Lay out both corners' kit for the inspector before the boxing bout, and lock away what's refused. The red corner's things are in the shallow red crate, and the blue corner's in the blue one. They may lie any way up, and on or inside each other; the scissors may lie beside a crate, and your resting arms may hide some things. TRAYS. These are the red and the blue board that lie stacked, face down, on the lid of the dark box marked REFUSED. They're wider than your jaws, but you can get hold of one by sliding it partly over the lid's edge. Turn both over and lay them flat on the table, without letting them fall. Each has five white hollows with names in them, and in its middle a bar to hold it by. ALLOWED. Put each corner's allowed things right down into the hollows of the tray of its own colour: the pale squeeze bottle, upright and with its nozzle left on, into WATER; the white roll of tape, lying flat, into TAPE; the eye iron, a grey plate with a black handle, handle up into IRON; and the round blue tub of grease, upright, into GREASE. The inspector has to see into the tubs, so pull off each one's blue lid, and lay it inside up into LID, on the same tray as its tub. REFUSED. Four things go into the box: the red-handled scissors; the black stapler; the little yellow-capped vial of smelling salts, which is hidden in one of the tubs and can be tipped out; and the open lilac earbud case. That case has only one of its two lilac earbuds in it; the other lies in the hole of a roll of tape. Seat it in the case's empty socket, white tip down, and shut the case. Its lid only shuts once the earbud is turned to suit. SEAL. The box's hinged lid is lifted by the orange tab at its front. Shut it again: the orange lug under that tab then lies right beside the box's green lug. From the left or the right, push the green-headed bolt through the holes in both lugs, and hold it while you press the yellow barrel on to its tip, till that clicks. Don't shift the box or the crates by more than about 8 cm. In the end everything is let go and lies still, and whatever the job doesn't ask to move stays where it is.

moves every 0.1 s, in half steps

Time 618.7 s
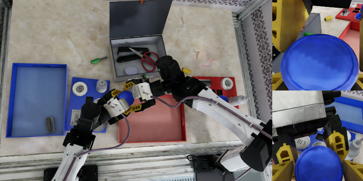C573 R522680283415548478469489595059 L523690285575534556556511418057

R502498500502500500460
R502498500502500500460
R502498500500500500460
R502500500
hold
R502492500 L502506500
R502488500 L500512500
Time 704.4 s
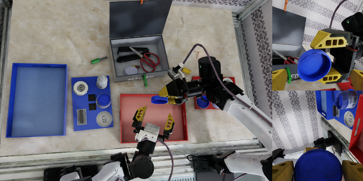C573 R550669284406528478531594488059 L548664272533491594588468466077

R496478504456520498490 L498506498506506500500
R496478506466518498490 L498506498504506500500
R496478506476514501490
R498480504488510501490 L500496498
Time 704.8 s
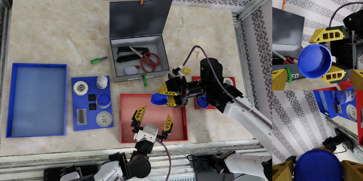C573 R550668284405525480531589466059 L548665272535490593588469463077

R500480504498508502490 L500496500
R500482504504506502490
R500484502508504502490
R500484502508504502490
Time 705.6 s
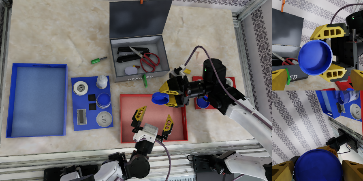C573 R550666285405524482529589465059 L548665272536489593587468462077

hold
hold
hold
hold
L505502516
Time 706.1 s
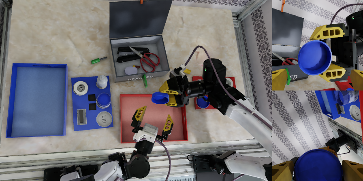C573 R550666285405525483529589465059 L548665272536489593587468462077

L509502528496500502500
L511502529
L521496525
L527490523498506498500
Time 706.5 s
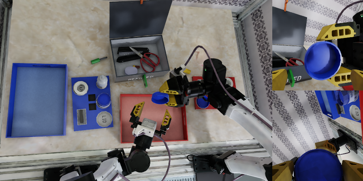C573 R550666285405525483529589465059 L546666277534491593588470465077

L527490523498506498500
L525492521
L523492513
L523490513
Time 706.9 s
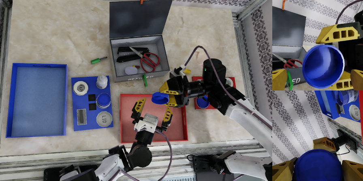C573 R550666285405525483530589465059 L548666279535492593588470464077

L523488515
L523488519
L521488517
L520490511
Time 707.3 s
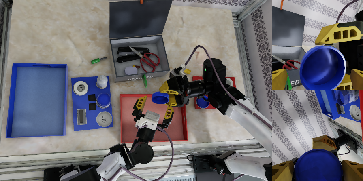C573 R550666285405525483530589465059 L549666282536492593588470464077

L518488507
L516488505
L516488505
L516488505
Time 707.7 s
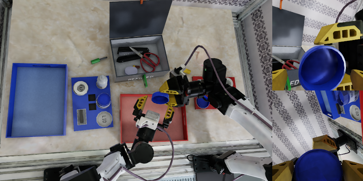C573 R550666285405525483530589465059 L549666282536492593588470463077

L514488505
L512490505
L506496502
hold
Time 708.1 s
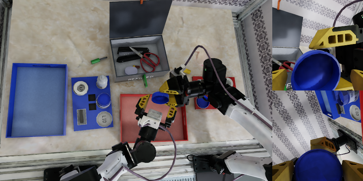C573 R550666285405525483530589465059 L551665282537491593587468463077

hold
hold
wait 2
L500500502
L502500504
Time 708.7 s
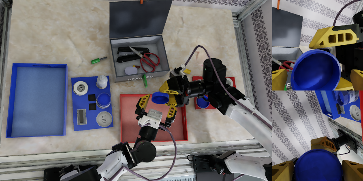C573 R550666285405525483530589465059 L551665282537492593587469463077

hold
hold
L500496500502500500460
L500496500502500500460
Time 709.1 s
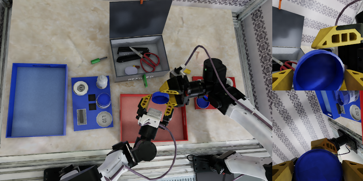C573 R550666285405525483529589465059 L551665283535492593588469464061

L504496496502502498460
L504496496502502498460
L502496496502502498460
L502496498
L502496498
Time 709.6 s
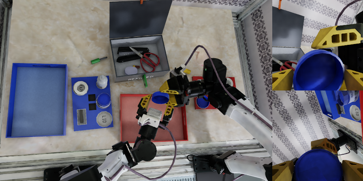C573 R550666285405525483529589465059 L551665283535492593588469464061

L502496498
L500496498
L500496498
L500496498
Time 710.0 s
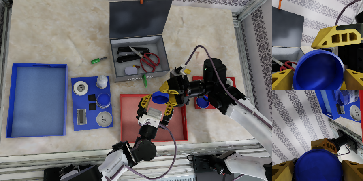C573 R550666285405525483529589466059 L551665283535492593588469464061

R498502498500500502515 L500496498
R498500498500500502515 L500496498
R498500498500500500513 L500496498
R502502500
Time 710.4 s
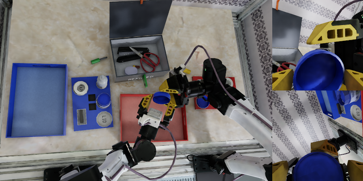C573 R549665285405525483529589466072 L551664283537490592587468462061

R504504500 L496502502
R504504500 L496504502
R502504500 L496504502
R502504500 L496504502
R518500505 L496504502
R532498507 L496504502
R550492508 L496504502
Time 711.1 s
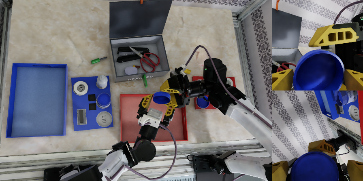C573 R551666285405525483530589465072 L551664283537490592587468462061

R564482511 L498504502
R556478505 L492498494492500506490
R542482496 L489494485485504511490
R523494485496494502500 L473488477475508519490
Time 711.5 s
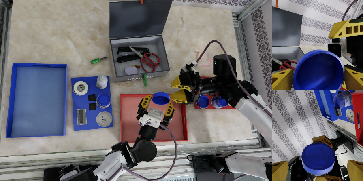C573 R560664288405526485530590467072 L550664282538495592588470462061

R511496486496494504500 L459484468467510523490
R504498492496496504500 L452506464459512530490
R504496496496496504500 L452532464452516538490
R504496496 L448560464448518544490
